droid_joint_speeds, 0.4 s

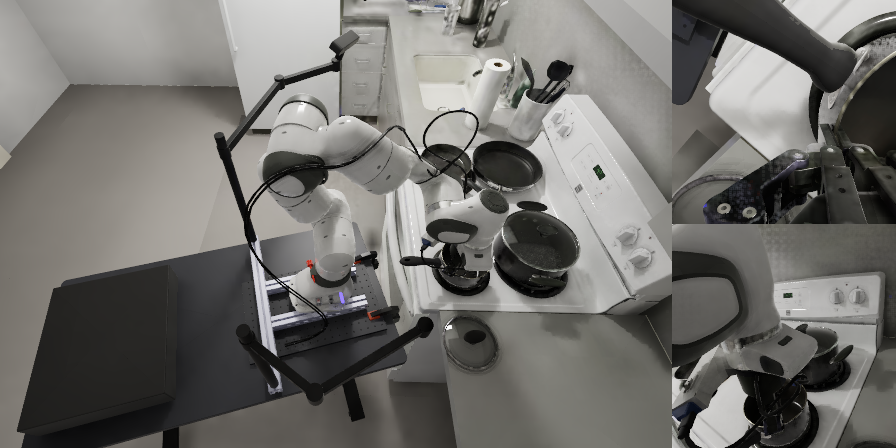R joints -9 -27 -16 -158 -7 132 41, 332 -141 82, 1 2 -100, 87 50 2, 5. Camera -135 -554 1004, 15 58 -80, 97 -25 0

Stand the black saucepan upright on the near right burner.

[0.02, 0.07, -0.01, -0.03, 0.01, 0.10, -0.01, 1.00]
